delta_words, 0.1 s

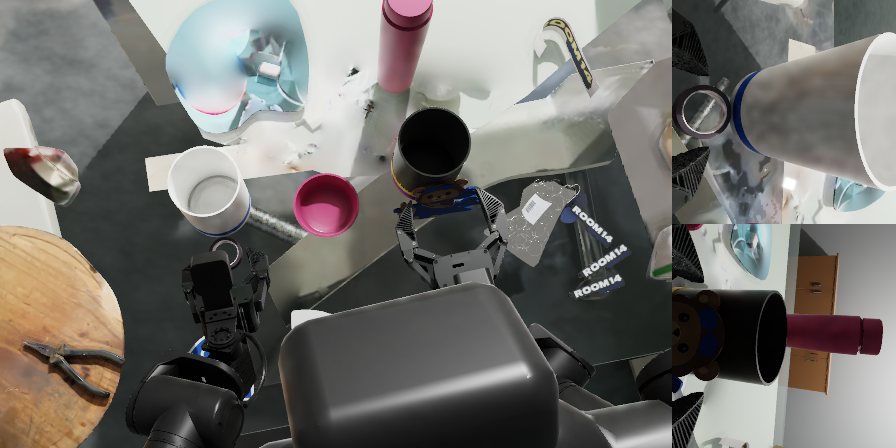R 151 1176 302, -18 17 97, 98 -8 20, 93. L -169 1261 214, -13 71 69, 98 0 19, 66. Camera 1275, 0 98 20, 100 0 0

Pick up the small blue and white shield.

R right 2 up 1 near 7 tipaway 0 open 2 L right 1 up 6 near 6 tipaway 0 open 2
